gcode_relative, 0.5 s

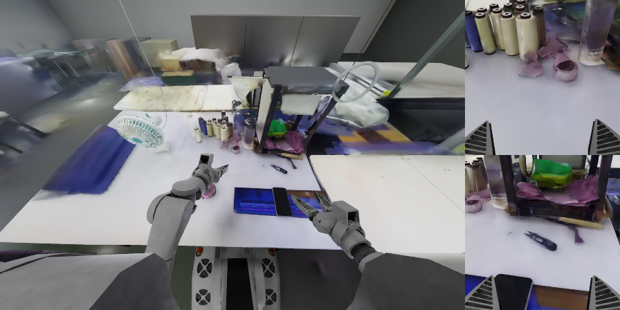R 296 -301 118, 86 10 -50, 12 -99 0, 99. L 470 104 121, 79 -16 -59, -20 -98 0, 104. Base. Head 0 48. Camera 50 25 674, 66 0 -75, 0 -100 0

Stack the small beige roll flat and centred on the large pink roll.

T1 G91 G1 X0.0 Y0.0 Z0.0 A0.0 B0.0 C0.0 S101.2
T2 G91 G1 X85.6 Y-29.8 Z-49.2 A0.6 B0.3 C1.9 S105.2
